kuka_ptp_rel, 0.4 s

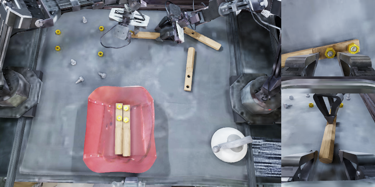R joints -58 28 28 93 49 -139, 283 -87 23, -9 85 -53, 100 9 -2, 40. L joints 33 41 -22 -1 72 137, 284 27 34, -2 1 -100, 25 97 0, 32. Camera -246 -27 831, 30 1 -95, 3 -100 0

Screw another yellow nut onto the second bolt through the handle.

R: GRIP(39.2)
L: PTP_REL {A1 0.02, A2 0.20, A3 -0.37, A4 -0.49, A5 -0.56, A6 -44.12}
L: GRIP(32.4)
